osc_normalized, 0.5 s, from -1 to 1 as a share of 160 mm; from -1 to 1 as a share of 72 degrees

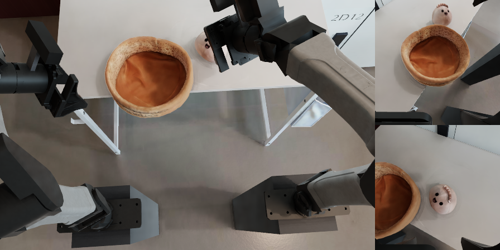R 338 -86 147, 57 28 -77, 44 -90 0, 74. L 262 278 145, 30 -64 -71, -84 -53 12, 74. Camera -35 38 789, 31 -1 -95, -6 -100 0

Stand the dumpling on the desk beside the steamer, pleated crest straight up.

[0.005, 0.004, 0.002, -0.003, 0.000, 0.002, -1.00, 0.000, 0.000, 0.000, 0.000, 0.000, 0.000, -1.00]
